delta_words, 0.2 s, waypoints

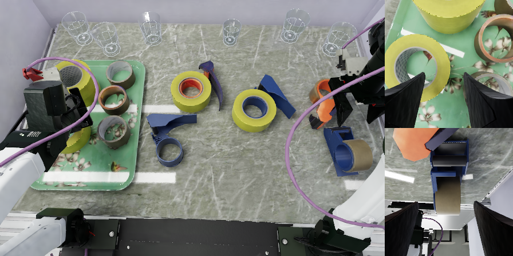R 418 613 291, 0 99 -17, 100 2 10, 77. L -335 621 308, -29 64 71, 94 3 35, 54. Camera 731, -1 92 40, 100 2 0

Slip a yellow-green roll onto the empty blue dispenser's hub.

R right 0 open 1 L right 2 away 8 tipnear 3 cw 5 tipright 3
